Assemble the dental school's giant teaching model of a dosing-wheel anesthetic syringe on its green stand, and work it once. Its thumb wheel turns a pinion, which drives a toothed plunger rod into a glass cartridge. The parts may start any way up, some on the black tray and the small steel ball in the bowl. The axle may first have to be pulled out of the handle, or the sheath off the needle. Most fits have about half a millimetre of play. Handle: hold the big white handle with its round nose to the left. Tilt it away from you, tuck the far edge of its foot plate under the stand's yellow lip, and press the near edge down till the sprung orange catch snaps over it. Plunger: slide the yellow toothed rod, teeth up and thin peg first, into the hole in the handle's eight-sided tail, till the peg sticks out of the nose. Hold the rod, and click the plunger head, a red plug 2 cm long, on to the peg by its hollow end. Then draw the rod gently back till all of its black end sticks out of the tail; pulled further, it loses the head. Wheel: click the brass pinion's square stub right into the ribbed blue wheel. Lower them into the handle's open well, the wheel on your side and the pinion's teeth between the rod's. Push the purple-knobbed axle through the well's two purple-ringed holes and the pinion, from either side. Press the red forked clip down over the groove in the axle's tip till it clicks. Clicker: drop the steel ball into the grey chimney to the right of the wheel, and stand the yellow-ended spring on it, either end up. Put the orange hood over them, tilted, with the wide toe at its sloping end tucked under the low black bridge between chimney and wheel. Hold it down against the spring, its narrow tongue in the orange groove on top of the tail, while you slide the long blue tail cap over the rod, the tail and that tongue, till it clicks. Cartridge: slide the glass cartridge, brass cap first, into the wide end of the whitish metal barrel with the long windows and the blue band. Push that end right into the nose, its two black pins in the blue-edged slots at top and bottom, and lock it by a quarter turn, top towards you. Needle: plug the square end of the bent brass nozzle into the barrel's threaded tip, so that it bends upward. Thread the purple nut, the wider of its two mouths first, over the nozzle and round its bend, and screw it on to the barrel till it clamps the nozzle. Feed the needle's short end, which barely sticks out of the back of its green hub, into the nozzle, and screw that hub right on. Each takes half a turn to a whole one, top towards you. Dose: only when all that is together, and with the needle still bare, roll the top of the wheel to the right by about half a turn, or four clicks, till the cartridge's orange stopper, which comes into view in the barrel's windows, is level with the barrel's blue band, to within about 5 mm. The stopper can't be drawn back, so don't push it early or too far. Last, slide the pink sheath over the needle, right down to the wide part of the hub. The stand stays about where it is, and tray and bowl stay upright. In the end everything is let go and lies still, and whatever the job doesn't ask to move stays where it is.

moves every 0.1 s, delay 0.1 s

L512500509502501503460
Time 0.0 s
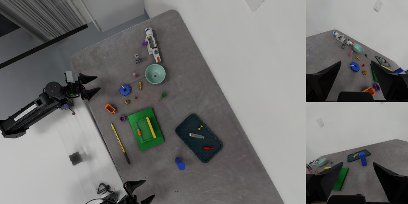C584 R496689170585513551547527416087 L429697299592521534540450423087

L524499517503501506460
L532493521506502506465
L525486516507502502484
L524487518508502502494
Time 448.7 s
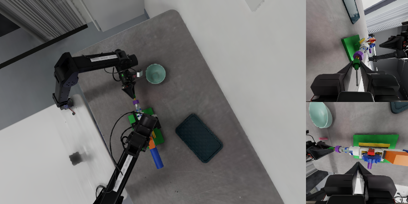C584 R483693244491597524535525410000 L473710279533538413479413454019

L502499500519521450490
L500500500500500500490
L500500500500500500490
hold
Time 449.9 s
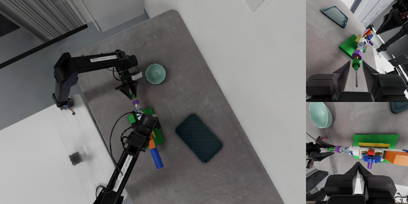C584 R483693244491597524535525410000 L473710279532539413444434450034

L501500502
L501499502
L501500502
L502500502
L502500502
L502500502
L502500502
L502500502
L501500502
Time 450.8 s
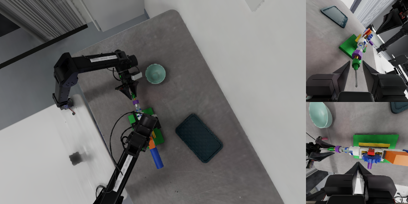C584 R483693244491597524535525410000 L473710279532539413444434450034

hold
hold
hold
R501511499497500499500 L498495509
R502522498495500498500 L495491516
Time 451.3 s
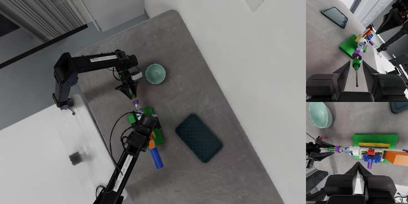C584 R483693244491597523535525410000 L473710280532539414443435450034

R504524494496500498500 L492490520
R506520491 L490491519
R506509493 L489491518
R506501497 L489491518
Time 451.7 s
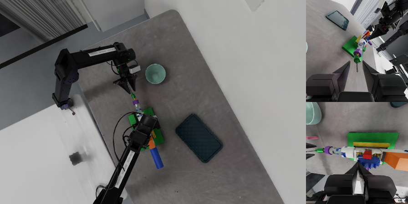C584 R483701242491598519535521409000 L471706287534539414442436449034

R504502497 L490494518506502502505
R504501497 L492497518513504504505
R504499495501501499500 L493498518518504504500
R505498493502501500500 L493498519518502505500
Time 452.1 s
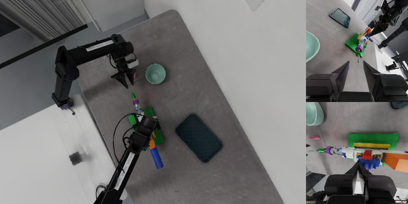C584 R483701242491597521535523409000 L469704295530548418441441444038

R506497492503501501500 L495500520518500505500
R506497491503500501500 L497503521519500505500
R506498491503500500500 L499506520519500504500
R506499491503500500500 L501509519519500504500
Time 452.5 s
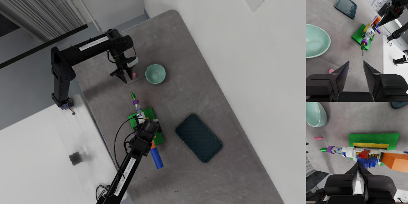C584 R484700240489596526534528410000 L467705302526568431443453433038

R506499491503500501500 L503511518519500503500
R506499491503500501500 L504511517520500502500
R505500490503500501500 L505512517520499502500
R505502490503500501500 L505513516520498502500
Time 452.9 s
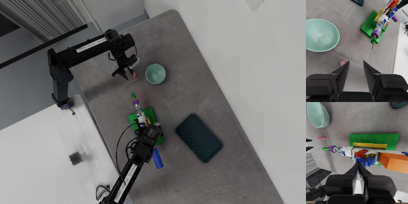C584 R485699238487594532534535412000 L468709309523583450442470424038

R505503491504500501500 L506514516520497501500
R505503492504500501500 L507513516520496499500
R505504492503500501500 L508513517519496498500
R505505491503500501500 L509512518519496498500
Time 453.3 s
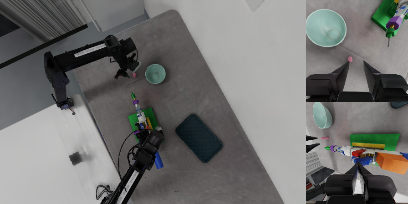C584 R486698235485591539533542415000 L469715314522594472444489418038

R505506490502500500500 L507507512513497498500
R505507490502500500500 L504501505506498499500
R505508492503500501500 L502498502
R505509492503500501500
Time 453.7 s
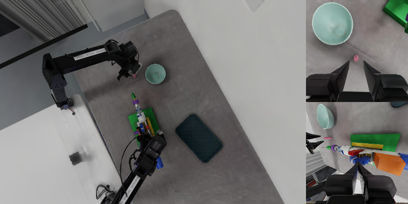C584 R487699233483588544532547418000 L471717318523596486445501416038

R504508494503500501500
R502506498504499501500
R501504500503499501500
R501503501
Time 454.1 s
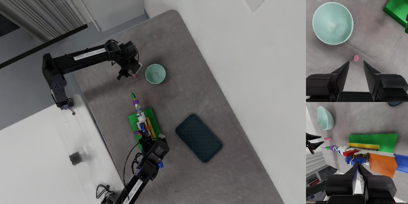C584 R488701230482586548530551419000 L471717318523596486446501416038

R503499494
R506495488
R505493486
R504493487
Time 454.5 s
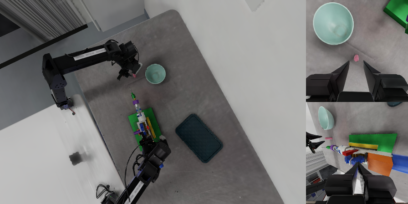C584 R489700228481586548530551420000 L471717318524596486446501416038

R497484504496499497500
R492476518491499495500
R489474524489500495500
R492486513491501498500
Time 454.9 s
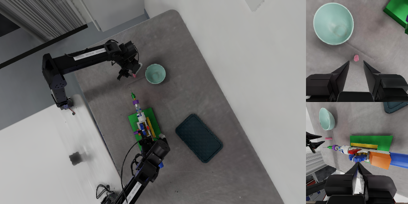C584 R489694231485589542533545417000 L471717318524596486446501416038

R494498510491502498500
R494503514492502498500
R493504516493501498500
R497502509496501499500
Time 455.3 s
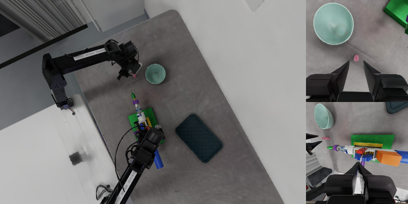C584 R486692237487594532534534413000 L471717318524596486446501416038

R499502507497501498500
R498501508497501498500
R496502509497500499500
R497502507497501499500
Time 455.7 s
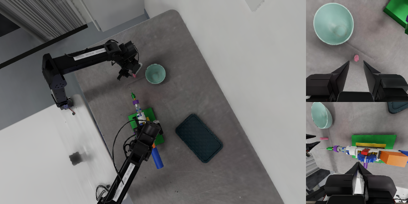C584 R484693240489595528535530411000 L471717318524596486446501416038

R499501507497501499500
R498501507497501498500
R498502507497500499500
R499502504
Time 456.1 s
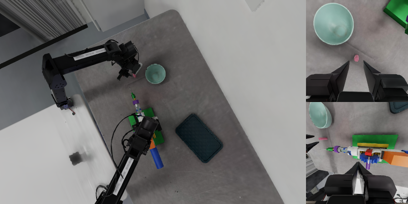C584 R483693243491596525535527410000 L471717318524596486446501416038

hold
hold
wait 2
R502506497498501499500 L501506500
R504512492496501498500 L502511500
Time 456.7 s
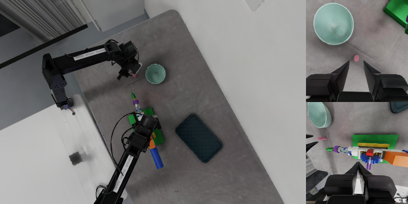C584 R483694243491597523535525410000 L471717318524596486446501416038

R505516490497501498500 L502516499
R505514491 L502519498
R505507495 L501520498499501501500
R504503498 L501519499
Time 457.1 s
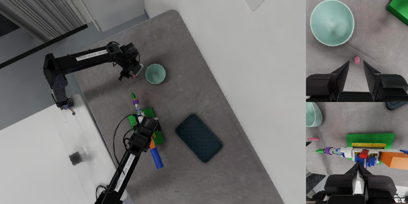C584 R484700240492598520534521408000 L472721318525596487446502416038

R503501498 L500516499
R502501498 L500515499500501502500
R502500496501499500500 L500513498499501502494
R503499494502499501500 L500511498499501502494
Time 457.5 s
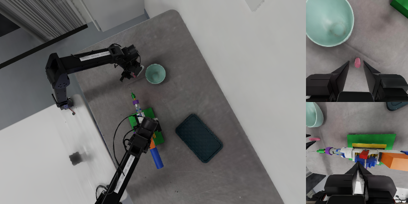C584 R484700240492597521534523409000 L473726318524596487446502416037

R504498492503500501500 L499508499499500501495
R504498492503500501500 L499506499
R504499491502500501500 L499506499500501501495
R504500490502500501500 L498505498
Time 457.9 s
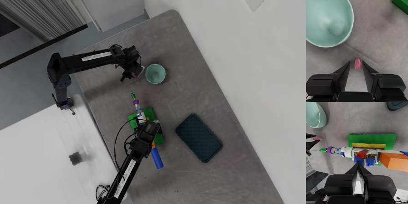C584 R485699239490596526534528410000 L473727318524596487446502416031

R505501489502500500500 L498505498499500501495
R506501488502500500500 L498505499
R505502489 L498505499499500501495
R505504489501500500500 L498504499
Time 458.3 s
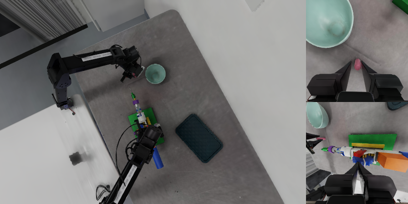C584 R486698237488594531533533412000 L473727318524596487445502416025

R505505490502500501500 L498505499499501501494
R505505490502499501500 L498505499
R504506491502499501500 L498505499499500501480
R503506492503499501500 L498504499499500501481
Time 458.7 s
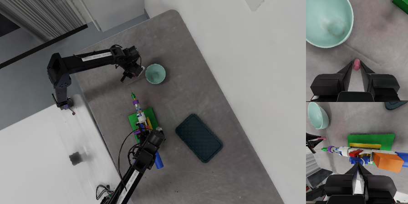C584 R487699233487593534532536413000 L473727318524596487445502416018

R503506494503499501500 L498504499499500501486
R503507494503499500500 L498504499499500501486
R503509494502500500500 L498504499499500501486
R503510494502500500500 L498504499
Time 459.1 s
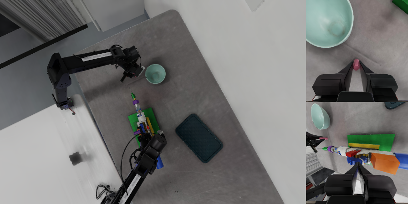C584 R488700232485591539532542415000 L473727318524596487445502416016

R503510495502499501500 L498504499
R503511496502499501500 L498504499
R501507500 L498504499
R499502503503499500500 L498504499
